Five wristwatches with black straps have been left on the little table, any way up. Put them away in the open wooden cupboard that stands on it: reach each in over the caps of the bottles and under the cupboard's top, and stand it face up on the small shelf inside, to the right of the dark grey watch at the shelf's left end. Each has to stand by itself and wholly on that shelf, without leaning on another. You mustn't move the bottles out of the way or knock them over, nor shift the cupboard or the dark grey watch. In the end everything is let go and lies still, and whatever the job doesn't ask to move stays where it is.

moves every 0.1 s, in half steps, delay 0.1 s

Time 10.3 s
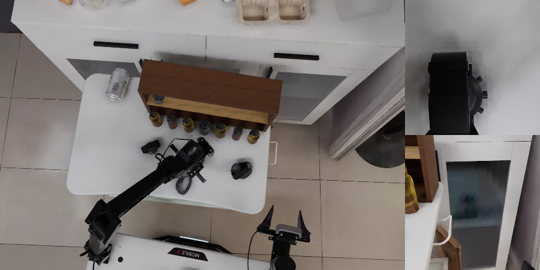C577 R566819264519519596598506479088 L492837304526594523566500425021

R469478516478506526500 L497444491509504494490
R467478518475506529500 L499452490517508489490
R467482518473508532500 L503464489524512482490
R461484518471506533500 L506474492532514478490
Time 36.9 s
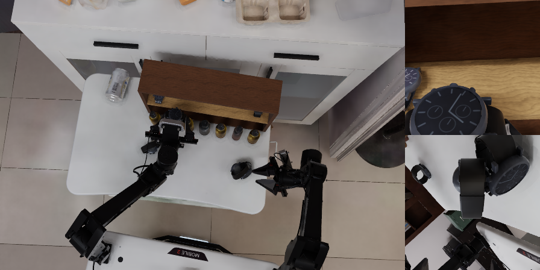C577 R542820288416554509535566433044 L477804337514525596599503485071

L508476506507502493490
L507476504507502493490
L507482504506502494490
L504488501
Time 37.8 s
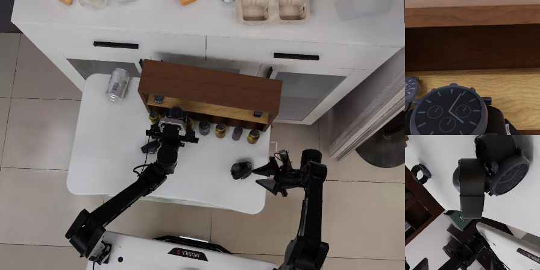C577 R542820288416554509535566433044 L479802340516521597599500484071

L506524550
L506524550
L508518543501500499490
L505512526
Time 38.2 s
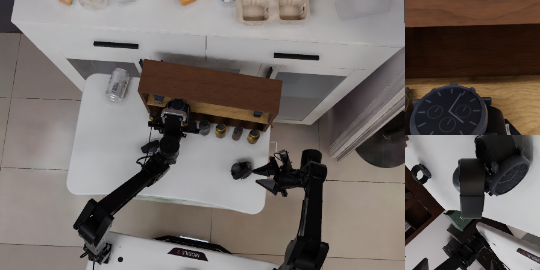C577 R542820288416554509535566433044 L480806348515521597599500484071

L504512521
L504510521
L504512518
L503512514
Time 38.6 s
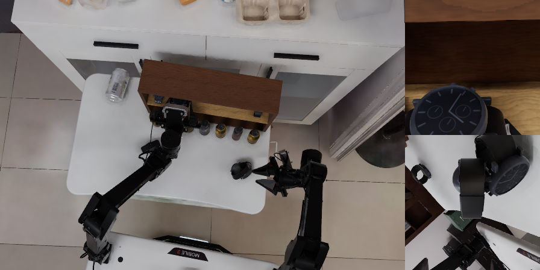C577 R542820288416554509535566433044 L481808352516521597599500484071

L503510514
L501506510
L500508508
L501510510
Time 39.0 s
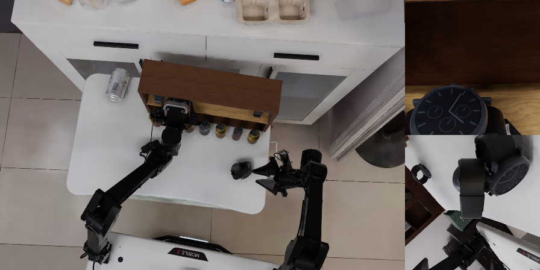C577 R542820288416554509535566433044 L481809354516520597599500484071

L501512510
L500508506
hold
hold
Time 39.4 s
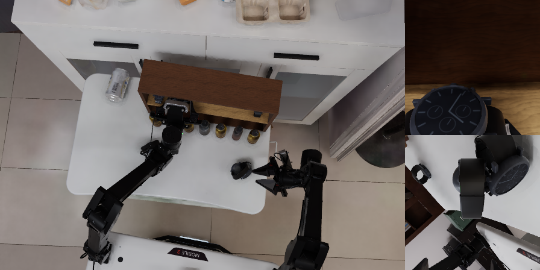C577 R542820288416554509535566433044 L481810355516521597599500484071

hold
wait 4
L500500500500500500514
L500500500500500500509
L500500500500500500507
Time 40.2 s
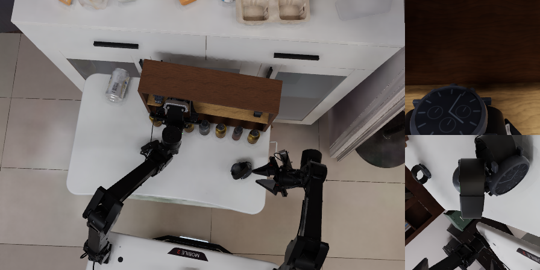C577 R542820288416554509535566433044 L481810355516520597599500484080

L501504499
L500506500
L500506500
R484514501 L499502484
R469528502504500499500 L499498467
R459536506508502500500 L488492445
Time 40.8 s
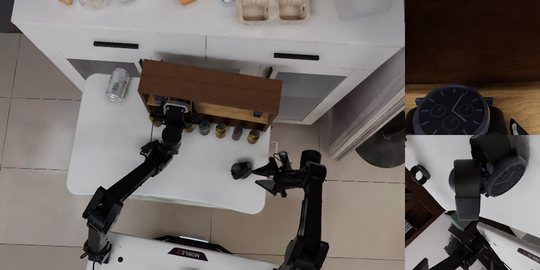C577 R540824287416553509534565432044 L481811353516521596599501484080

R454532513511502500500 L481482432
R469522514508504500500 L481482449
R476514512507504499500 L477486456
R480508511506502500500 L471492456
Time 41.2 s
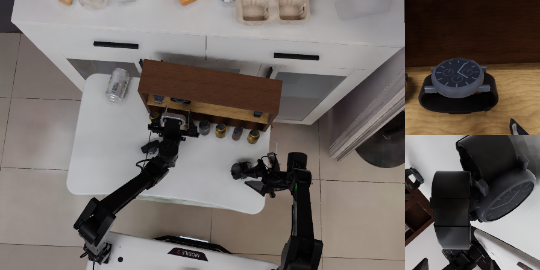C577 R533830288416553511534568434044 L478809342516521596599501483080

R481508510 L471490458
R483508508 L478490466
R489504505 L483494477
R493502507 L485496481
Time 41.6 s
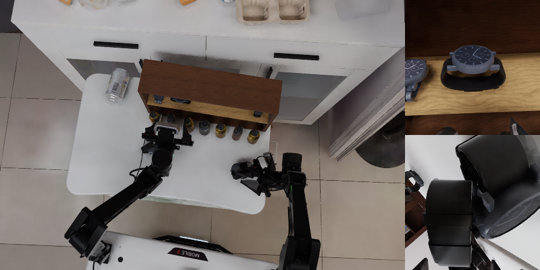C577 R530832289416553512534568435044 L474808335516521596599501483080

R494502506 L485496481
R493502504 L485496484
R493502504 L486496486
R494502506 L488498487
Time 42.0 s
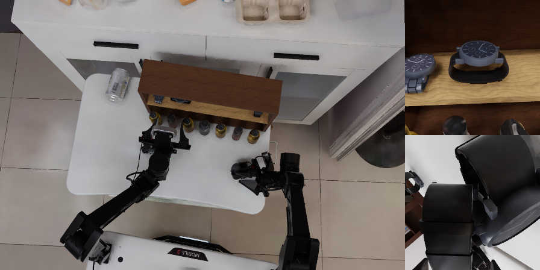C577 R528832289416553512534568435044 L472807333516521596599501483080

R494502506 L488498487
R496502504 L488498487
R496502504 L490496490
R499500504 L493496496
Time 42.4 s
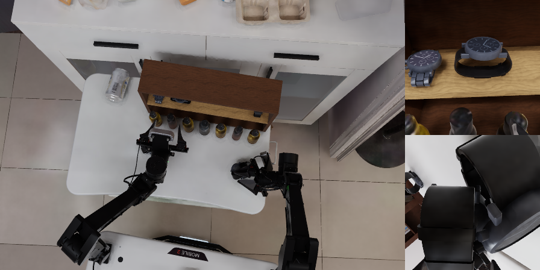C577 R528833289416553512533569435044 L470807331516521597599501483080

L496498499
L497500497
L497500497
L496500499
hold
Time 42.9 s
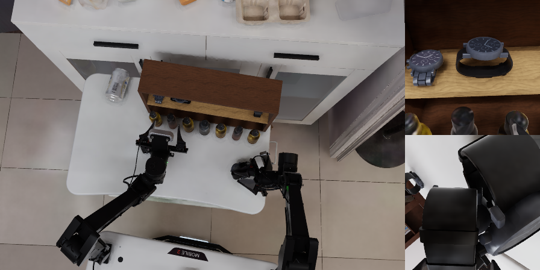C577 R527833290416553512533569436044 L470807331516521597599501484080

hold
hold
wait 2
R501500501501500499460
R500500500501500499460
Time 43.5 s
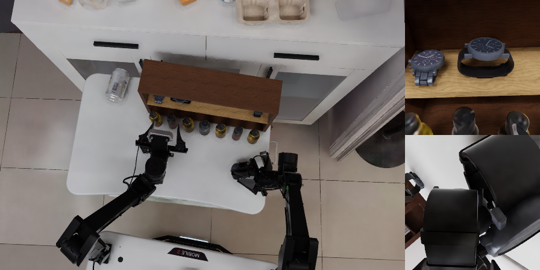C577 R527833290416553513534569436030 L469807331516520597599501484080

R500500500501500499471
R501500499500500500480
R501500499500500500480
R501500499500500500480
R507486499
R511470497
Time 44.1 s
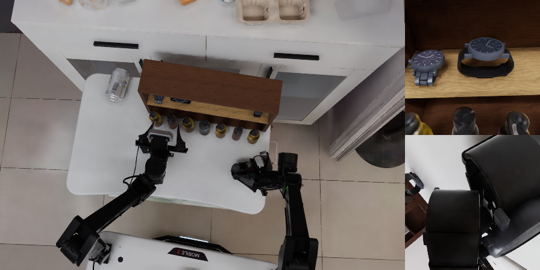C577 R527832289416553512534569436021 L469807331516520597599501484080

R509456497504500496490
R507452499510500493490
R497464500517500483490
R490478501523498478490
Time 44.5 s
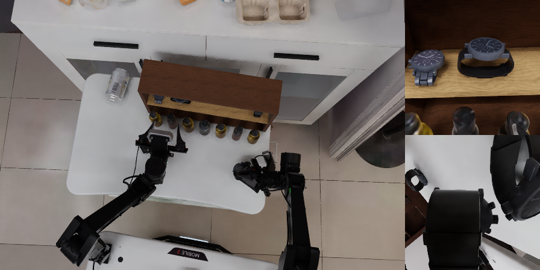C577 R529825289420558516538569439021 L469807331515520597599501484080

R483488503526498472490
R481494507527500471490
R483496508530502471490
R484494510532502469490
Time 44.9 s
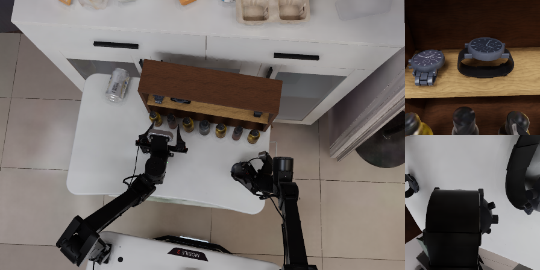C577 R526825288432569524553569451021 L469807331516520597599501484080

R484494512532500469490
R484492512532500469490
R484494512532500469490
R484492512532502469490
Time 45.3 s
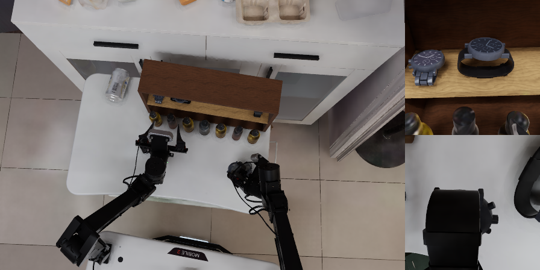C577 R522825288448577538569564465021 L469807331515520597599501484080

R486490514533502468490
R486488514533502468490
R487488515535500467490
R487488515535500467490
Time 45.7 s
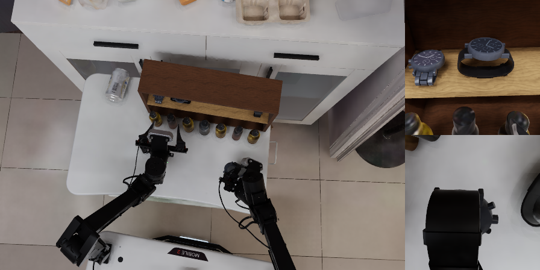C577 R519825288462578549580554475021 L469807331515520597599501484080

R487486515535502467490
R487484515536502468490
R487484515536502468490
R487482515536502468490
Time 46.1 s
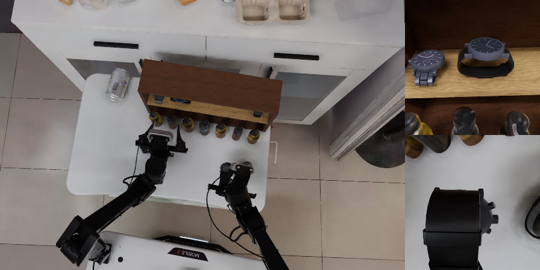C577 R516825288480574564592537486021 L469807331515520597599501484080

R487482515536502468490 L506496489490502498500
R487480515534504470490 L512494478482504498500
R487482515534504470490 L520492464469506497500
R486484514534504470490 L526496455460508496500
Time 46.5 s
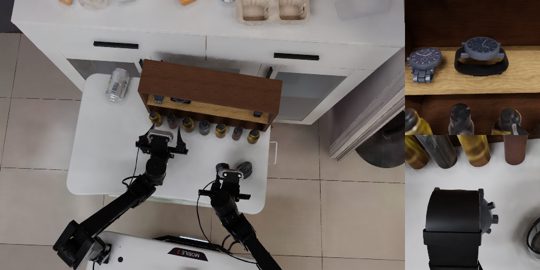C577 R513824289491565576597522492021 L471805328517528594598497483080

R487484512536504468490 L528500448453510495500
R486482511536504468490 L526502444452510496500
R486480511534504470490 L525504442451510498500
R486478511534504470490 L524502441449510496500
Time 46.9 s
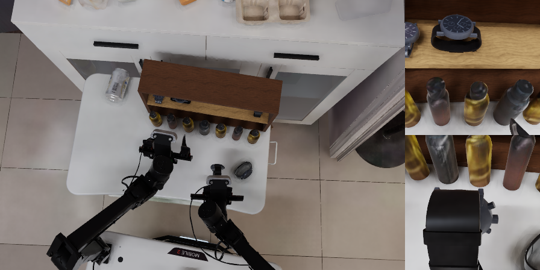C577 R510823289502550586600502496021 L477801319524551583597488479080

R487478510534504470490 L524502441449508496500
R487480507534504470490 L524506441449508499500
R486480505534504470490 L524508438449510499500
R486478505534504470490 L522506437449510499500
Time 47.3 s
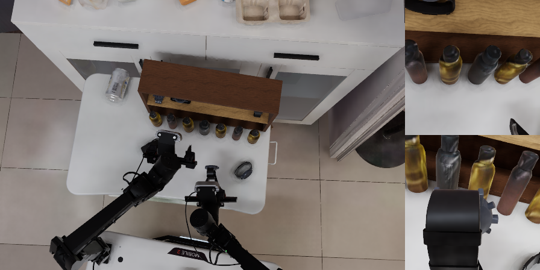C577 R507823290509533594598481497021 L482798310530571563595478479080

R486478505534504472490 L522502437451508498500
R487476504533504474490 L521502435451508498500
R490478501529504478490 L521500435449508496500
R493478501523504483490 L521500438452508499500
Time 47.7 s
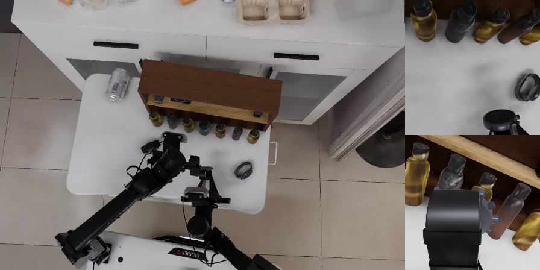C577 R503821290513512598592462492021 L487795299537585537593468482080

R497482500516504493490 L512504455465506501500
R500486500510502499490 L508504459470506501500
R500490500506502503490 L508500465473506501500
R500494500 L509500466475506500500
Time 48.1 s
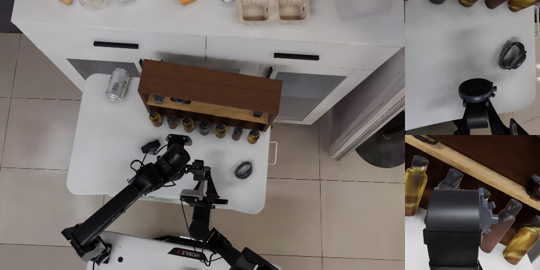C577 R503820291514507599591459490021 L490794294539589523592464485080

L505504470477504500500
L502504476482502501500
R500496500 L503504477484502501500
L505504479484502501500
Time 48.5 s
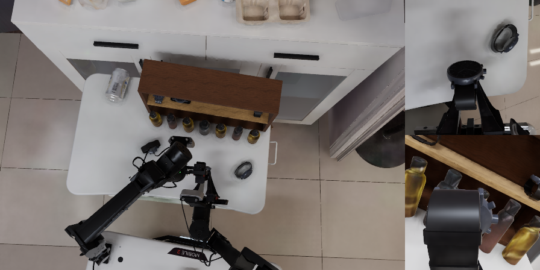C577 R503819290515506599591460489021 L491794290540591514591462487080

L505502479484504501500
L503502477483504503500
L502504482486502503500
L500506486490502501500
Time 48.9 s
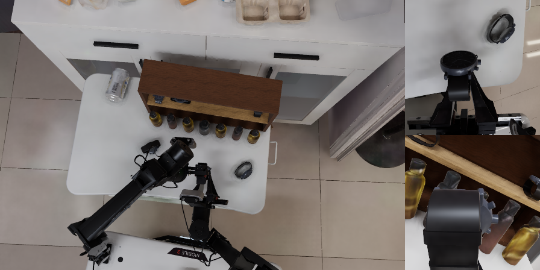C577 R503819290515506599591461489021 L492793288541591507591460489080

L499506490493502501500
L497504491
L497506491
L497506491
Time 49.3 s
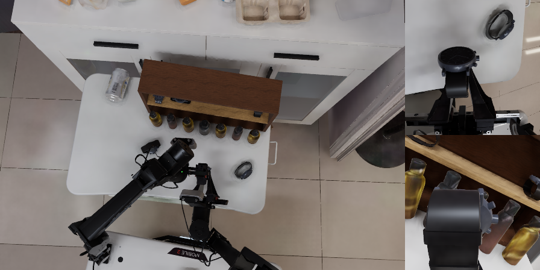C577 R503819290515506599591461489021 L492793288541591506591460489080

L497504494
L497504497
hold
hold
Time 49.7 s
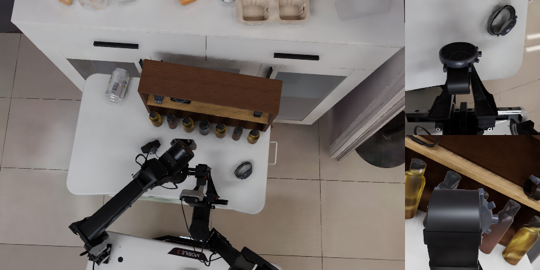C577 R503819290515506599591461489021 L492794287540591504591460489080

hold
L504510501500500500465
L510520502500500500465
L515528505500500500478
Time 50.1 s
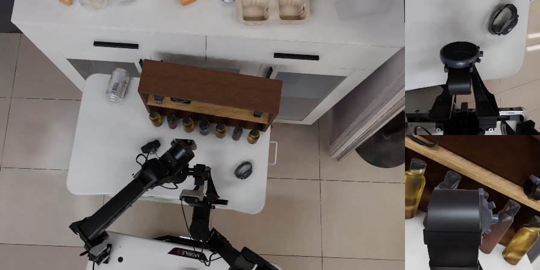C577 R503819290515506599591461489021 L492797287539592503591461489047

L518530507
L518532507500502497500
L517530506
L517522506
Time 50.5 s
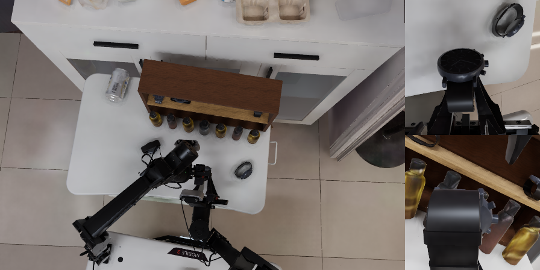C577 R503819290515506599591461489021 L495803288540592502591461489044

L515514505
L511512503
L510514502
L510514502
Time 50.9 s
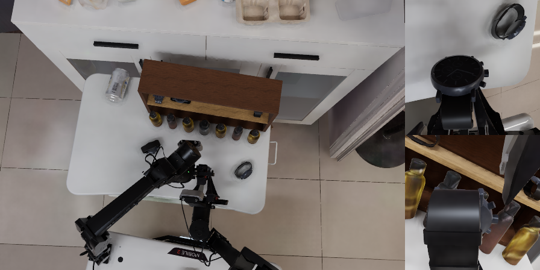C577 R503819290515506599591461489021 L496805288540592502591461489044

L511512503
L510512504
L506508503
L504502501
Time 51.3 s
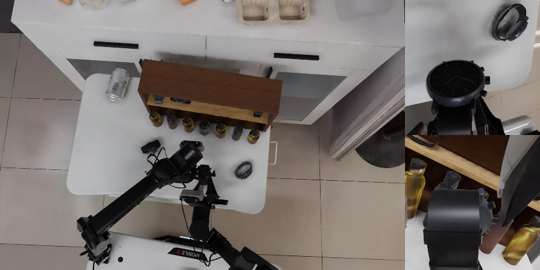C577 R503819290515506599591461489021 L498808288540592502591460489044

L503500503
L503500503
hold
hold
hold
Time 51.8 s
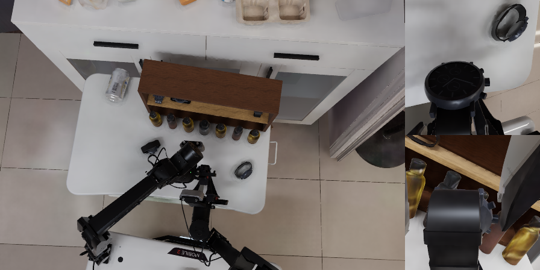C577 R503819290515506599591461489021 L498808288541591502591460489044

hold
hold
L500500500500500500460
L500500500500500500460
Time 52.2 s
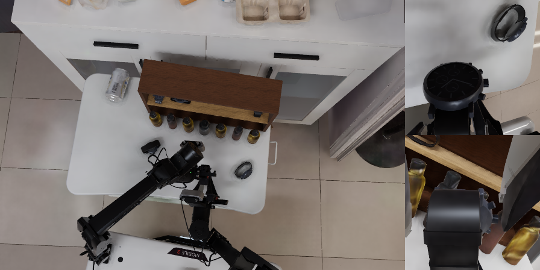C577 R503819290515506599591461489021 L498808288541591503591460489030

L500500500500500500471
L500500500500500500479
L500500500500500500479
L500500500500500500479
R501500501500500500520
R500500500500500500520
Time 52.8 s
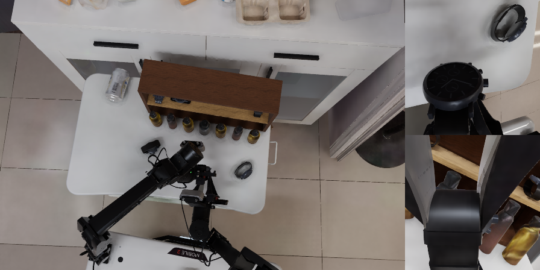C577 R503819290515506599591461489024 L498808288541591503591460489022

R500500500500500500516
hold
hold
hold
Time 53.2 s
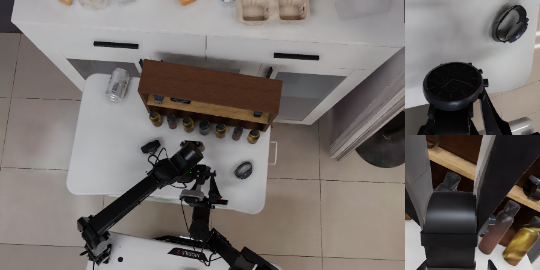C577 R503819291515506599592461489040 L498808288540591503591460489021

hold
R499502487
R498500474
R499498456
R502492448499500501500
R521488452494498506500 L500498508508498500490
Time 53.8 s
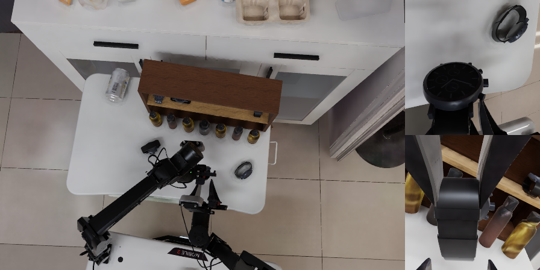C577 R502819283514506599591461490040 L498808288540591503591460489021

R537488461490496510500 L500496520516496502490
R558488483487496512500 L497492534528494503490
R567490497484492512500 L495488544535494505490
R548496504487494510500 L497490534528494503490
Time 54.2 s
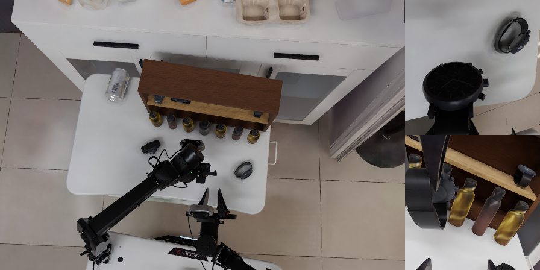C577 R512814279510513599595468494040 L498808292538591515592464486021

R537502503487494507500 L498490538530494502490
R535502505487492507500 L496488545537494503490
R528500503491494506500 L495484555545492504490
R508506500496496501500 L496482557547492505490
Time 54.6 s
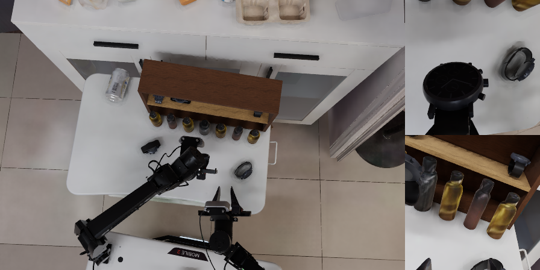C577 R520814280508520598596473498040 L497807300534587537594470483021

R496508499 L496482557547492505490
R497504500 L495480558547492505490
L495478558548492504490
L495476558548490504490
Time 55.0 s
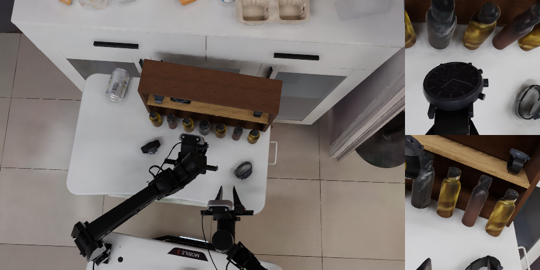C577 R520814280507521598596473498040 L496807308530575559595479479021

L495474558548490504490
L495472558548490504490
L492472558548490504490
L493470556548490504490
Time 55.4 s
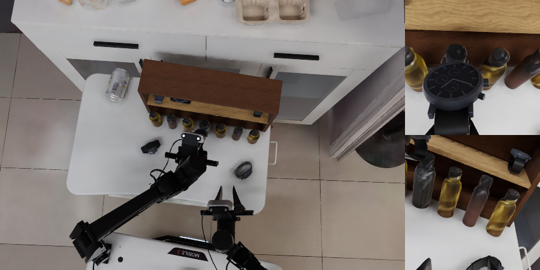C577 R520814280507521598596473499040 L496806316525561575597486479021

L492468555548490504490
L491470554544488502490
L492478541532490502490
L492480532528492501490
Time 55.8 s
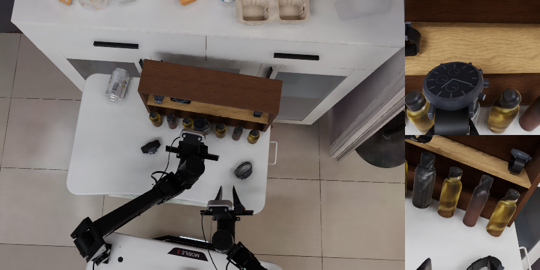C577 R520814280507521598596473499040 L496804324521541589598494480021

L492482530527492502490
L492484527524492502490
L492484524521492502490
L493484518516494499490
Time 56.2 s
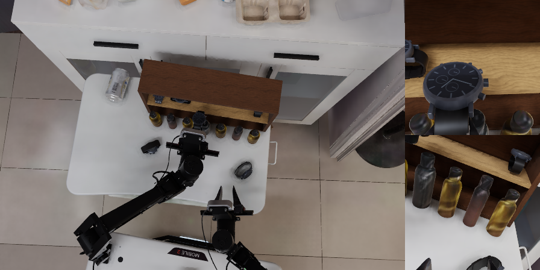C577 R520814280507521598596473499040 L496803328519530593598498481021

L493486518516494499490
L493486518517494500490
L493488521518494502490
L493486515514494500490
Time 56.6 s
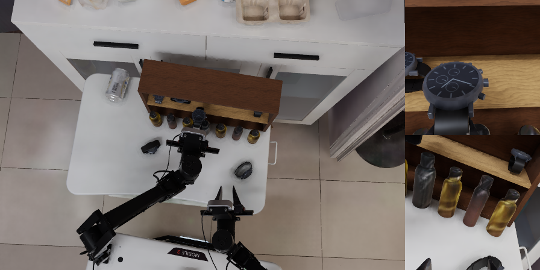C577 R520814280507521598596473499040 L495802330518523596598500482021

L491486508508494500490
L493488504504496499490
L494492503
L494492503
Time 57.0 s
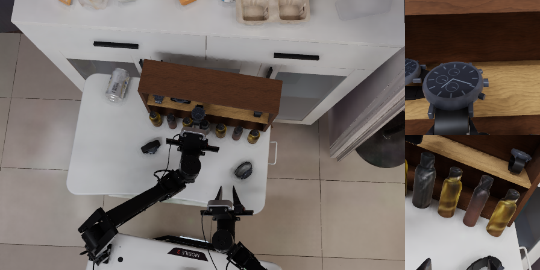C577 R520814280507521598596473499040 L495802331517522596599500483021

L494492503
L496492501
L497494500
L499496501
hold
